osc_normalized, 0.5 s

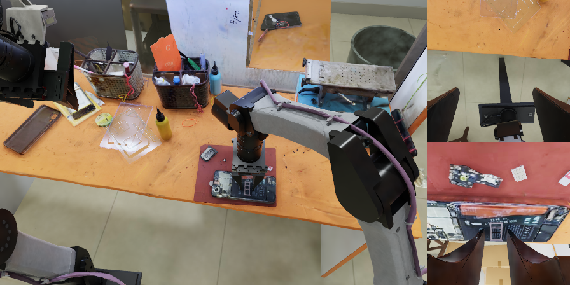R 263 -28 25, -2 -2 -100, -1 -100 2, 26. L 271 348 306, 47 -2 -88, -3 -100 1, 87. Camera -76 -2 712, 55 8 -83, 8 -100 -4

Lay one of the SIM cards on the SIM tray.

[0.009, 0.009, 0.159, 0.012, 0.003, -0.013, 0.40, 0.000, 0.000, 0.000, 0.000, 0.000, 0.000, -1.00]
